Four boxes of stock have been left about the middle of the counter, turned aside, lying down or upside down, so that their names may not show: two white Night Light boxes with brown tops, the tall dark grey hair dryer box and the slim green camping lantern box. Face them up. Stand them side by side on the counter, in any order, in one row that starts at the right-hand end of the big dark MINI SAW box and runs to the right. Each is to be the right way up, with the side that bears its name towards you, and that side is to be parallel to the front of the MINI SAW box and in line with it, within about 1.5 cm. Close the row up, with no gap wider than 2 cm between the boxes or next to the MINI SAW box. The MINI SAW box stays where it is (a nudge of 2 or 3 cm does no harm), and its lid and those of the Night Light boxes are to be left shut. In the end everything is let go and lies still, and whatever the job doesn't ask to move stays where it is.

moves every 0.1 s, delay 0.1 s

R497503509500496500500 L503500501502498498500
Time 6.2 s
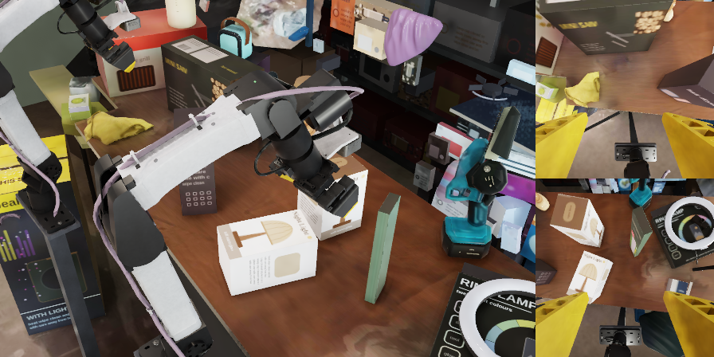C537 R524647431537587532564502423094 L408648564535589530564501423094

R493506519501493500500 L506500502503497497500
R488509530501489500500 L509499502505495495500
R486510536502487500500 L509496501506493493500
R488507529502490500500 L505495499505493494500
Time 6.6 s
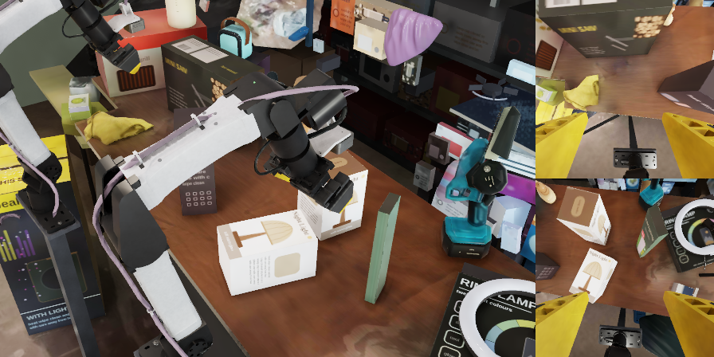C537 R520650439532587536573502431094 L412649565537587533565501424094

R487508529502490500500 L504494498505492493500
R484509533503489500500 L506494500506492492500
R481511537503487500500 L508494500506491491500
R486508526502491500500 L503495499504493493500
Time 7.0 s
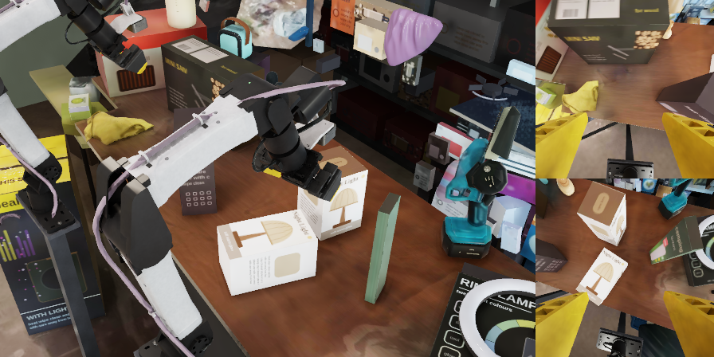C537 R515653450527587542582502442094 L415649566541582540569500428094

R485508526502491501500 L502495498503492493493
R482509530503490500500 L504494499504492492493
R477511536503487500500 L507494498505492491500
R482509526502491501500 L503494499503493493500
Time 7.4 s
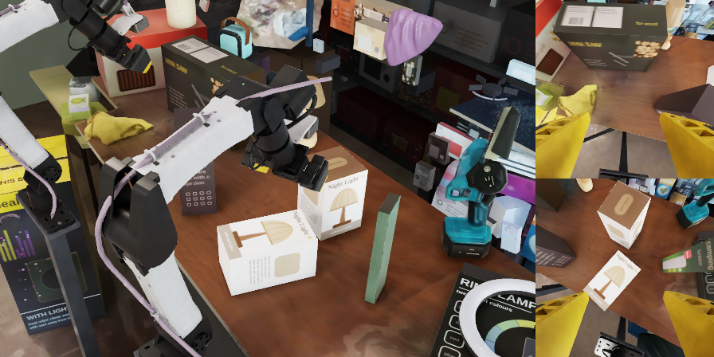C537 R509657459522586546589502454094 L418649565545577545573498432088

R482508525503491501500 L501495499503493493500
R479508529504490500500 L503494499504493491500
R473511534504487500500 L504494497504493491500
R479509526502491501500 L501494498503494493500
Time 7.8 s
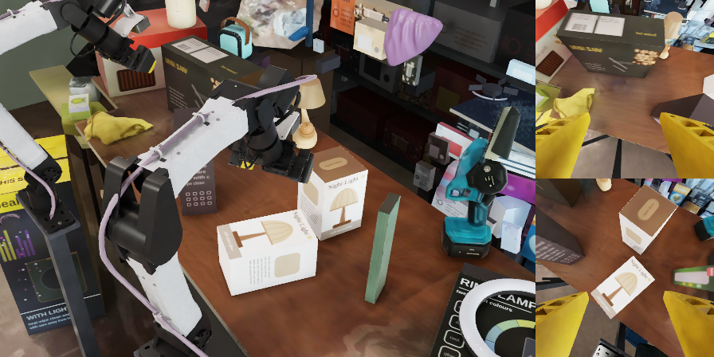C537 R502660468517584551594501465094 L420649565548573549576494435088

R479509525503491501500 L501494499502493493493
R478508529504490500500 L502495499503493492493
R472510533504488500500 L503494498503493491500
R478509525503491501500 L500494498502494493500
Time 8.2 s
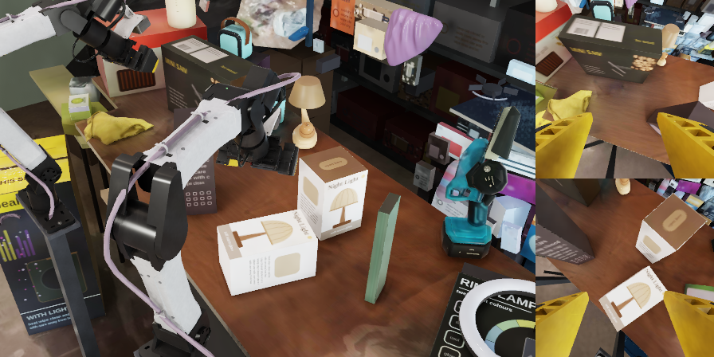C537 R495663477512583555597501477094 L422649564550569553579491439081

R478510524503492500500 L499493499502494492500
R475509526505491500500 L501494499503495492500
R470512531505490500500 L501494498503495491500
R478511522503493501500 L500494498502495493500
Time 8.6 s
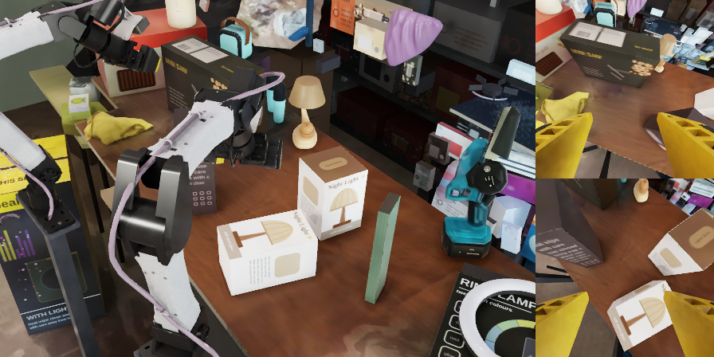C537 R487666486507580560599500488094 L424649564552564556580486442081

R477511521503493501500 L499494499502495493500
R473510523504493500500 L501494499502495492500
R468511525505492500500 L501494498502495492500
R467513524504492500500 L501494498502495492500
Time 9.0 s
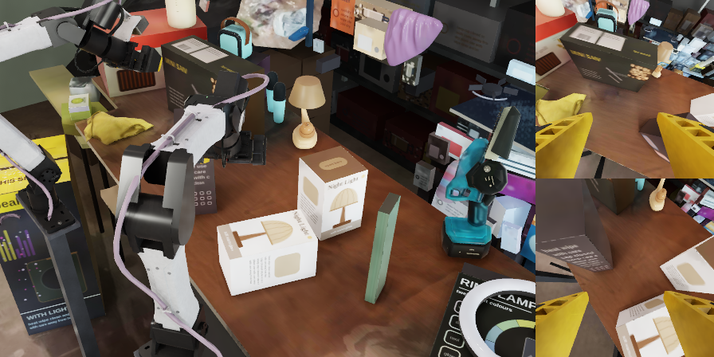C537 R478670494501577564600500498094 L425649564554560559581482444081

R469513522504494501500 L500493498503494491500
R475511518504495501500 L499494499502495492500
R479510514503497501500 L498494499502495493500
R482508512503498500500 L498494499502495494500
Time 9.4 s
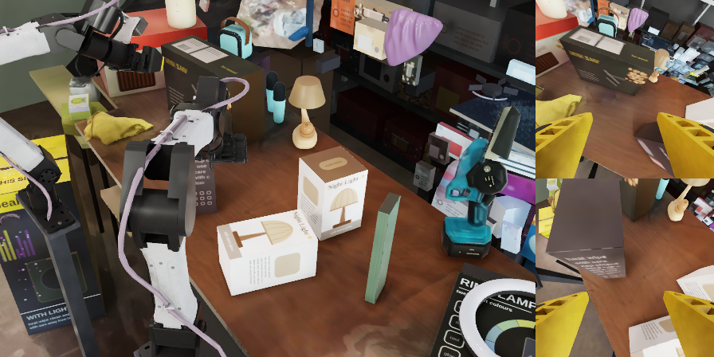C537 R469674500496574567600500507094 L426649563556556561581477446081

R483507511503498500500 L498494499502496494500
R486506509502498500500 L498494499501496494500
R493504506 L497493500501497495500
R494503506 L498494499501497496500
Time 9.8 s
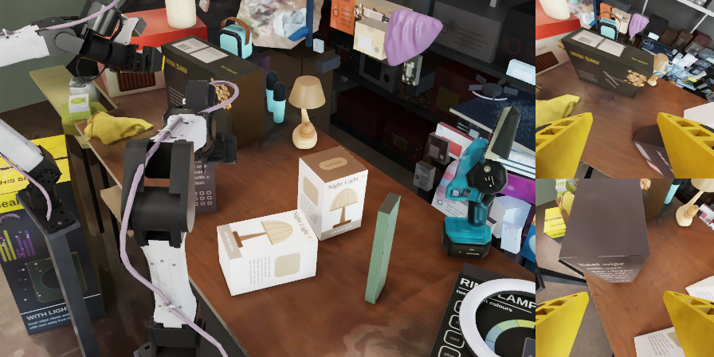C537 R463675503493573568599499510094 L427649563556554563582474448081

R493502506502500501500 L498494499502498496500
R492503506 L498494499502498496500
R492504506502500501500 L498493499502498496500
R492504506 L498493499502498495500
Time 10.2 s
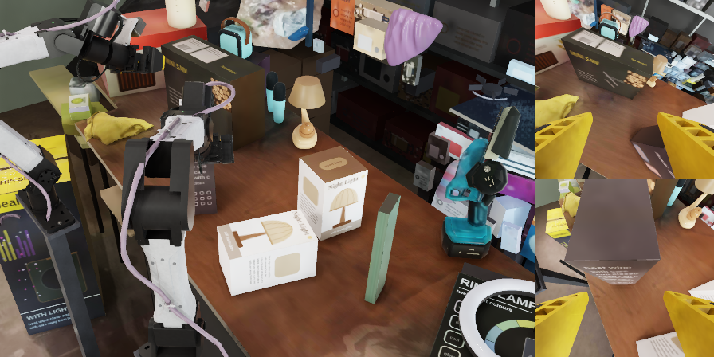C537 R461676504492571570599500512094 L427649563557552564582473449081

R492504506501500500500 L498493499502498495500
R495503504 L497494499501498496500
R498502503 L498495500501498497500
R499501503 L499497500
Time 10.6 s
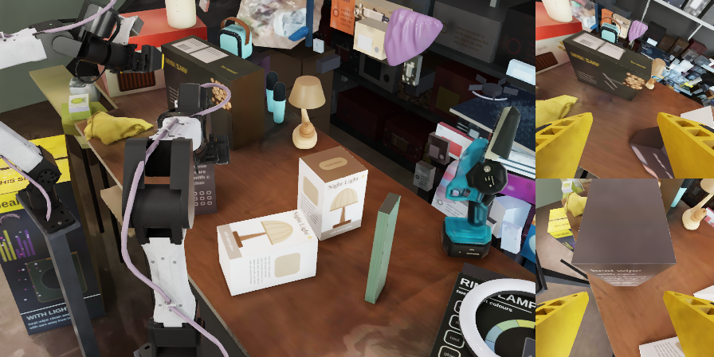C537 R459677504492571569599499513094 L426647562558550565582471450081

R499500503
R499500503
R500500503
R500500502
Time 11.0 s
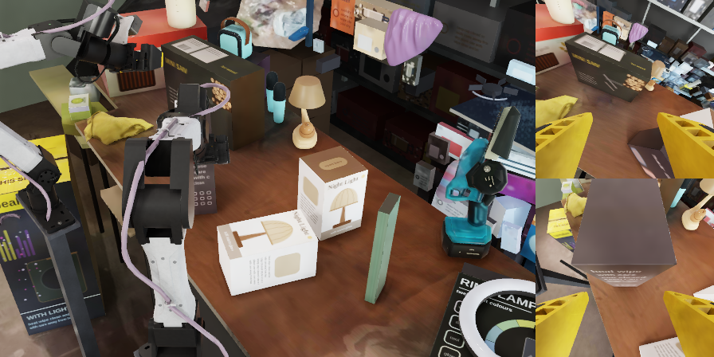C537 R459677505492571570599499512094 L426647563557549566582470451081

hold
hold
hold
hold
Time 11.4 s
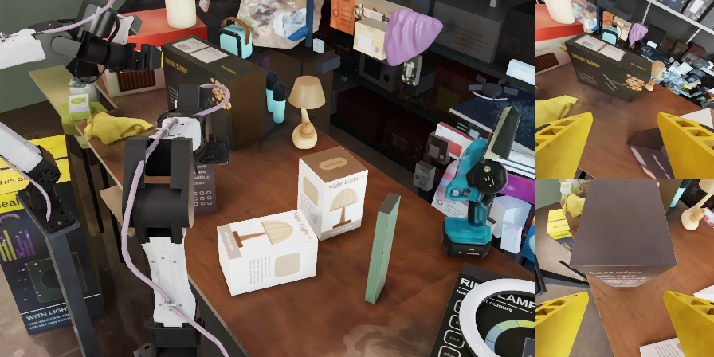C537 R459677505492571570599499512094 L426647562557549566582470451081

R499501503
R499502506
R498502508
R499500509
R499496511
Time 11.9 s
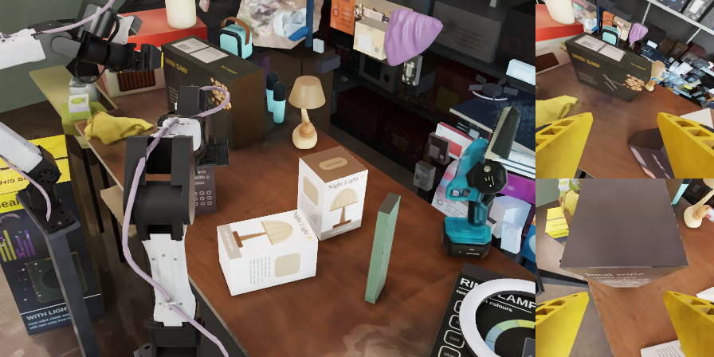C537 R459680506492573568599500512094 L426647562557549566582470451081

R499492513503500500500
R499489513504499500500
R499487514504499500500
R499486515504499500500
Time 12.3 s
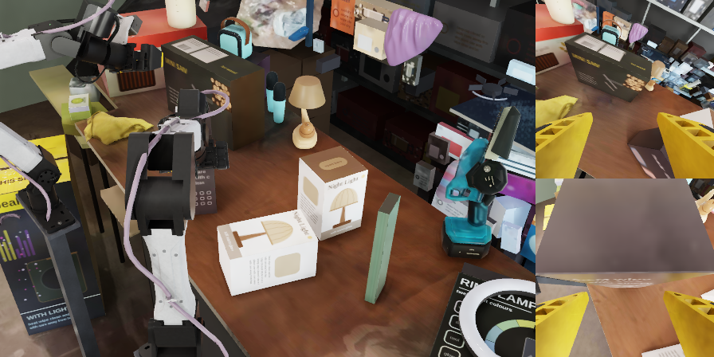C537 R459683508492573567599500512094 L426647562557549566582470451081

R498486516504500500500
R498487516504500500500
R498487516505500500500
R499487516505500500500
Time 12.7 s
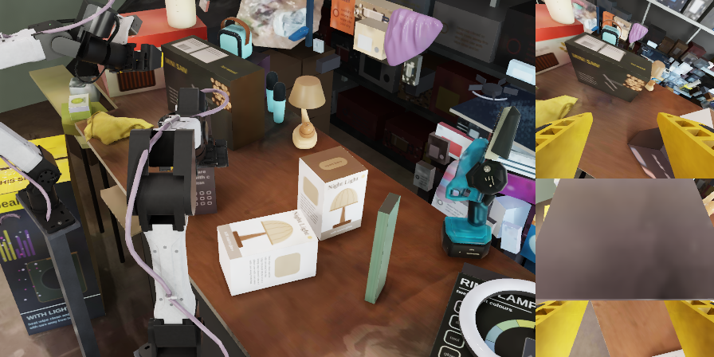C537 R458683511492573568599500512094 L426647562557549566582470451081

R499487514504500500500
R499487514504500500500
R499486515504500500500
R499487515504500500500
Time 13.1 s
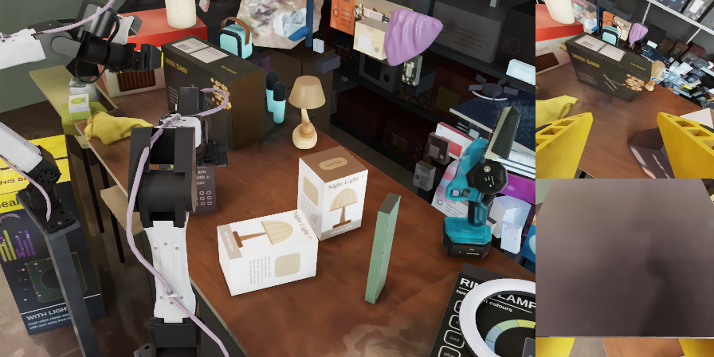C537 R458684513492573568599500512094 L426647562557549566582470451081

R499487516504500500500
R500487513504500500500
R500486511504500500500
R500485509504500500500
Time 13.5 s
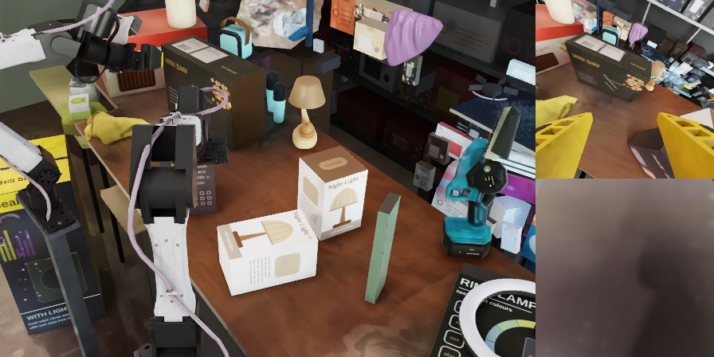C537 R457685515492573568599500512094 L426647562557549566582470451081

R500484509504500500500
R500485508504500500500
R500486508504500500500
R500489506
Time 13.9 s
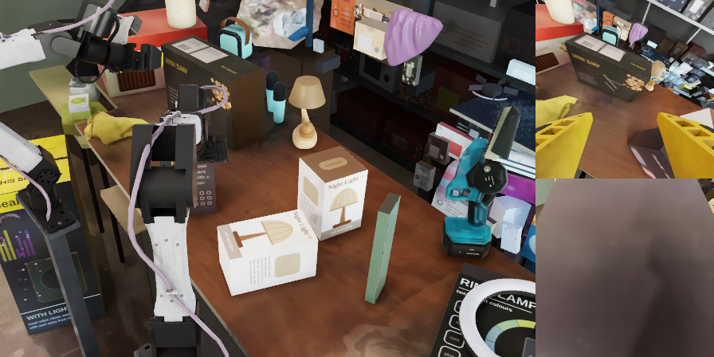C537 R457683516492572569599500512094 L426647562557549566582470451081

R500493503
R500496502
R500499500
hold
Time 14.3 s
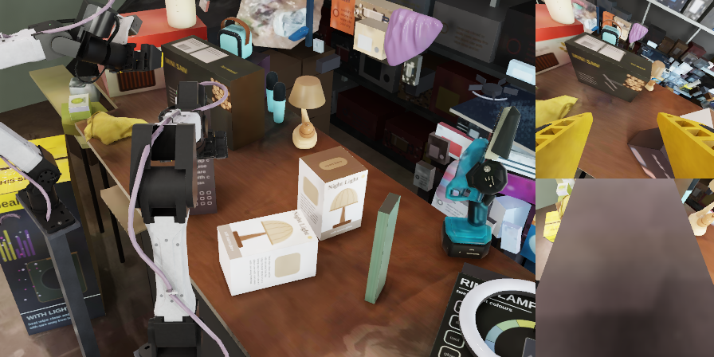C537 R457681517492571570599499512094 L426647562557549566582470451081

hold
hold
R500500500500500500460
R500500500500500500460
R500500500500499500460
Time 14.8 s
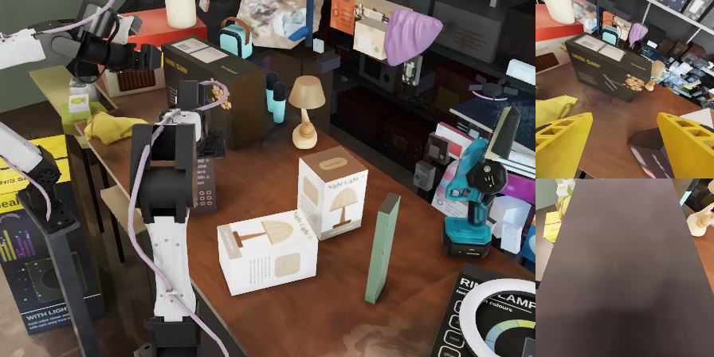C537 R458681517492571570599499512081 L426647562557549566582470451081

R500500500500499500460
R500500500500499500460
R500500500500499500460
R500490500
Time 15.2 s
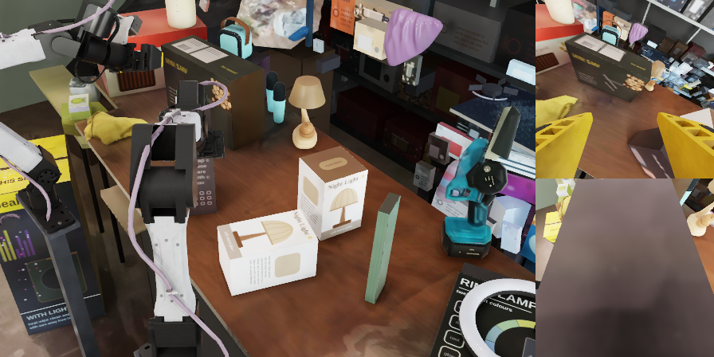C537 R458681517492571570599499512080 L426647562557549566582470451081

R500481500
R502473504499497500490
R503467510500493499490
R503470520502486499490
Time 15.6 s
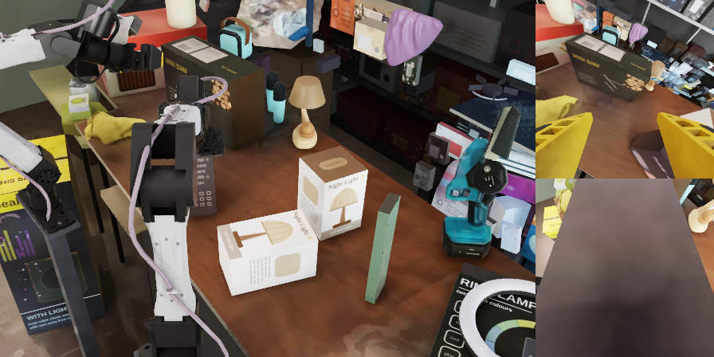C537 R457679517492576565599499514080 L426647562557549566582470451081

R505473526503480499490
R509476527504477500490
R509478525505474500490
R507478522507473502490
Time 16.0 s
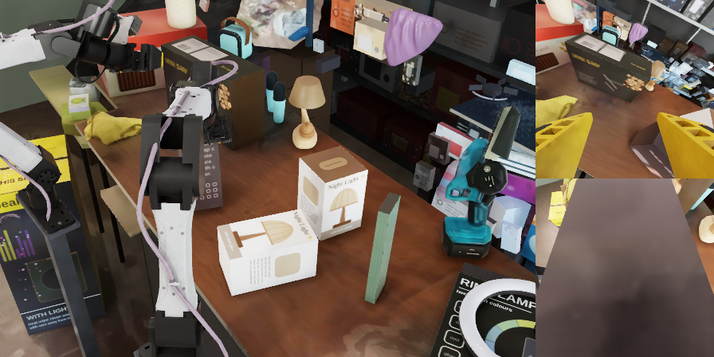C537 R461678524482580558595500531080 L426647562557549566582470451081

R505478520508473503490
R504479516509474504490
R503480514510475505490
R503481511511477506490
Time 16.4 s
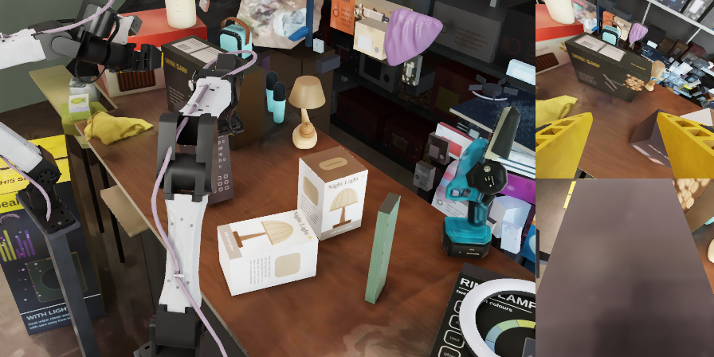C537 R465678530469579553586501550080 L426647562557549566582470451081

R503482509511478506490
R500487506511483506490
R497492504510487506490
R494495502508490506490
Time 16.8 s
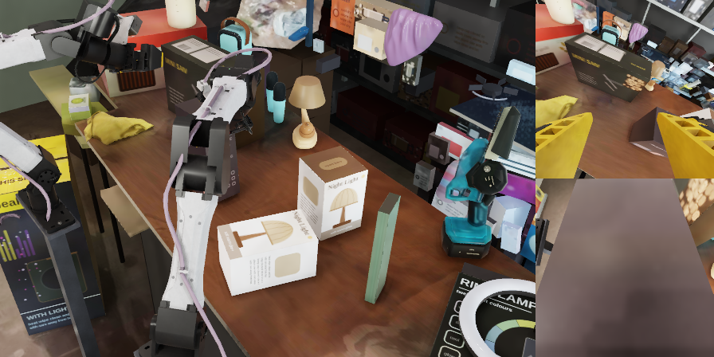C537 R468679533461576552579498562080 L426647562557549566582470451081

R493499498505492506490
R493502496503494506490
R495502496502496506490
R495503495501496506490
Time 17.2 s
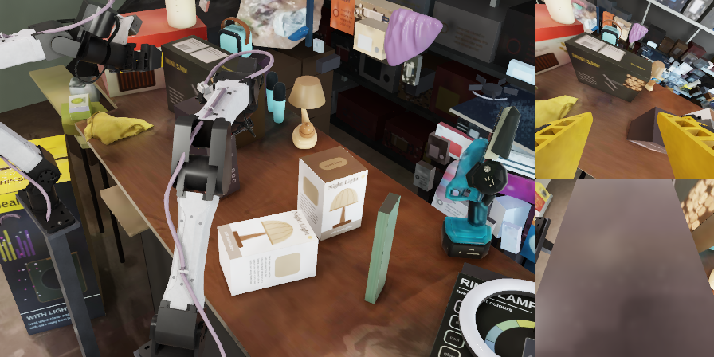C537 R468680534457573553576497565080 L426647562557549566582470451081

R494504494501497505490
R493506494500497504490
R494504493499497503490
R494503493499497502490
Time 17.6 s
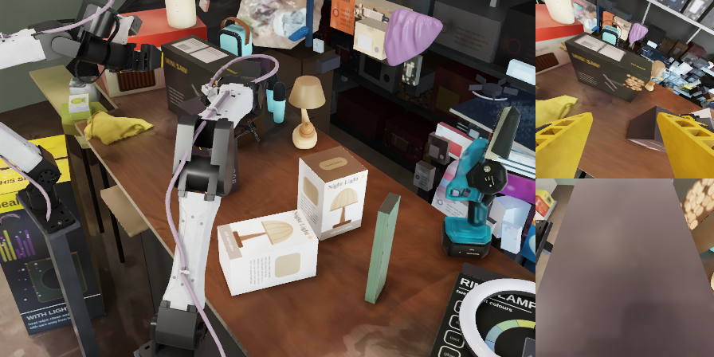C537 R469681534455571554576498565080 L426647562557549566582470451081

R494503493499497501490
R494503493499497501490
R494503493499498501490
R494503493499498502490
R494503493499498502490
R495503494498498502490
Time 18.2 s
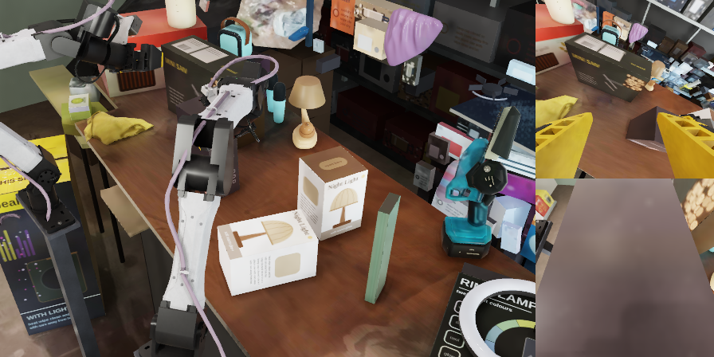C537 R468681534455570555576497565080 L426647562557549566582470451081

R495503495498498502490
R496502496
R496502497498500502490
R497502498
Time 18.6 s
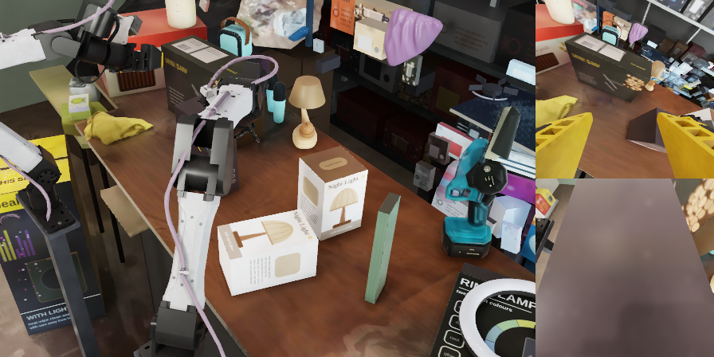C537 R468681534454570555574497567080 L426647562557549566582470451081

R497503497497500502490
R497503497498500502490
R498502499
R498502498498501502515
R498502499498501502515
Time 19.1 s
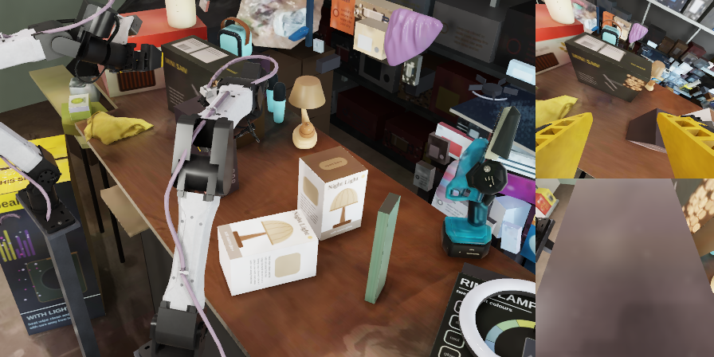C537 R468681533454570554574497567081 L426647562557549566582470451081

R498502499498501502512
R501497503
R502497503
R502497503
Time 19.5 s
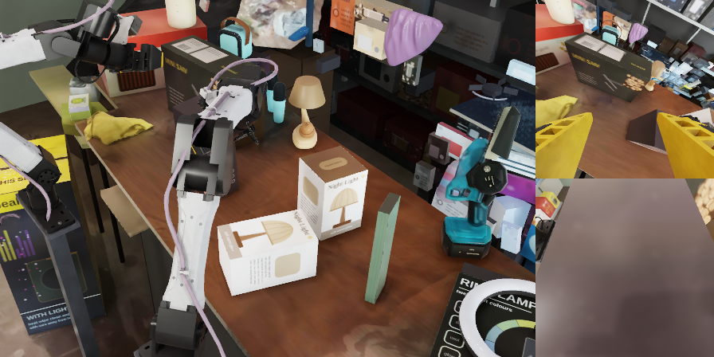C537 R467682532452571552575502566093 L426647562557549566582470451081

R505496499 L497505493501501500500
R509494496 L493510487502501499500
R512493492 L489519479504502499500
R514492488 L487524477505502499500
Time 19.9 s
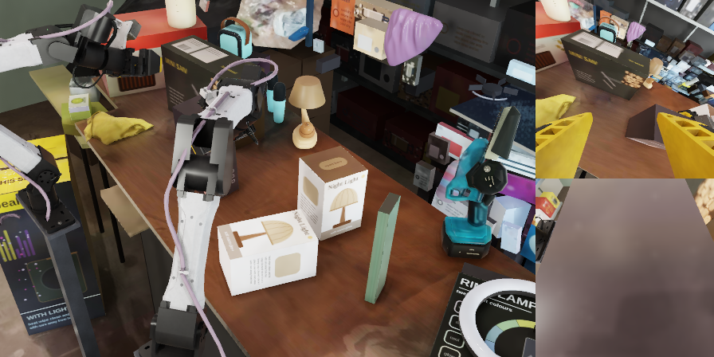C537 R467682532452571552575502567093 L426650558561547564579470447081

R512491489 L490518486504500501500
R515488489502500498500 L495522489504500502500
R516486489503500497500 L499527487505501502500
R517485489503501497500 L499534484505502504500
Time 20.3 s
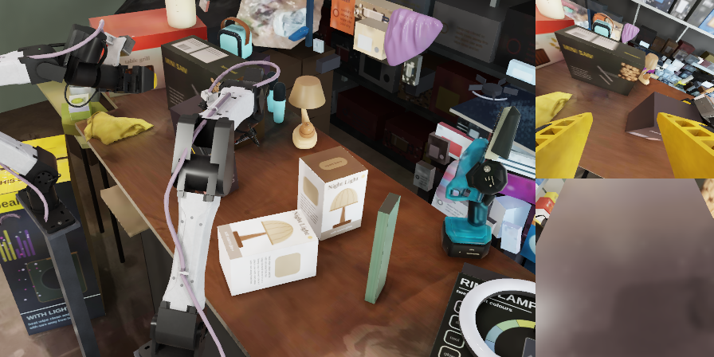C537 R468683529451571550574504568093 L425658551565543563576472441081

R518484489504501497500 L502533485506503505500
R519483489504501497500 L505532486507503505500
R519482488504501497500 L506534485507504507500
R520481488505501497500 L508535484508505509500
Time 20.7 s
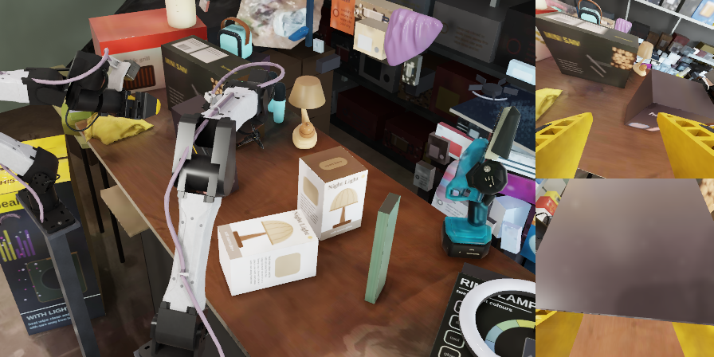C537 R470683526451572550574504567093 L427670543568543559572477434081

R520480488505501497500 L510535484509505510500
R520479489506501497500 L510536485510506511500
R522476492507501496500 L511537486511505512500
R524474495508502495500 L513536486513505512500
